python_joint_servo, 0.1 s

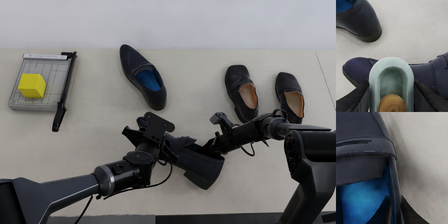R joints 0 115 -49 63 62 -79, 271 -143 45, -11 79 -61, 41 -52 -75, 7. L joints -59 99 -57 59 34 -71, 292 2 135, 64 -18 -74, -47 -86 -20, 42. Camera -11 3 859, 47 -5 -88, -4 -100 4
right.servo_j([-0.002, 2.016, -0.850, 1.105, 1.086, -1.376])
right.gripper.move(0.007)
left.servo_j([-1.026, 1.721, -0.995, 1.022, 0.598, -1.245])
left.gripper.move(0.042)

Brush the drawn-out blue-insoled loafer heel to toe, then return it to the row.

right.gripper.move(0.000)
left.servo_j([-0.862, 1.728, -0.999, 0.898, 0.524, -1.093])
left.gripper.move(0.000)
